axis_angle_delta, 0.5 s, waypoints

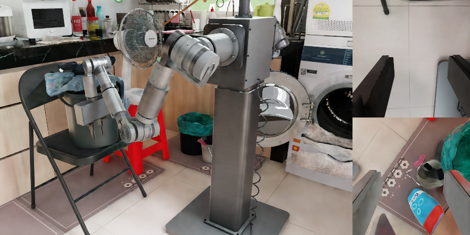R 386 -391 648, 29 7 -95, 58 -80 12, 40. L 456 418 538, 2 -7 -100, 0 -100 7, 35. Camera -548 1217 1064, 55 -76 -34, -81 -59 0

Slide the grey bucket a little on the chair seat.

right position: 1.4 2.4 0.6; rotation: 0.85 0.07 -0.52 4.3; gripper: 3.8
left position: -0.2 0.2 1.0; rotation: -0.78 -0.20 0.59 5.0; gripper: 3.3
